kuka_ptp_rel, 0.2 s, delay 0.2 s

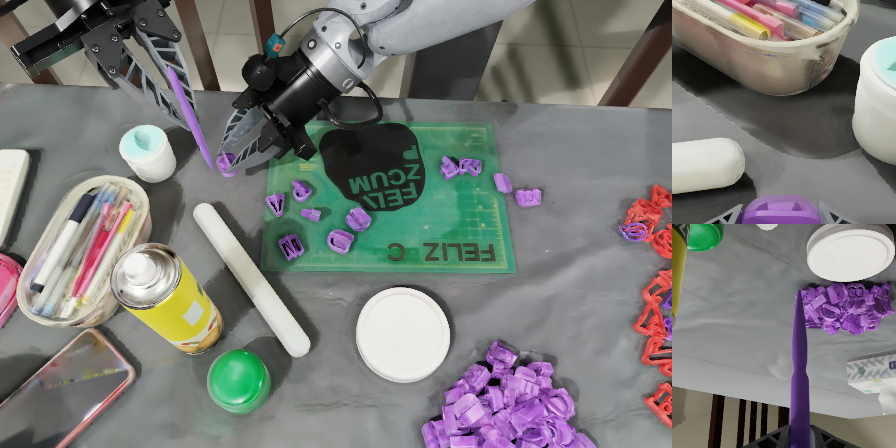R joints -26 16 3 -115 -111 -7 -31, 379 -306 240, 60 56 -57, -68 73 0, 6. L joints 15 -108 43 -81 -105 -13 36, 290 -315 49, 40 -72 -57, -88 -48 -1, 26. Camera 624 -191 536, -45 0 -89, 0 100 0

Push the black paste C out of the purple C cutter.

R: GRIP(0.0)
L: PTP_REL {A1 -0.01, A2 -0.10, A3 0.18, A4 0.15, A5 -0.11, A6 -0.14, A7 -0.13}
L: GRIP(0.0)
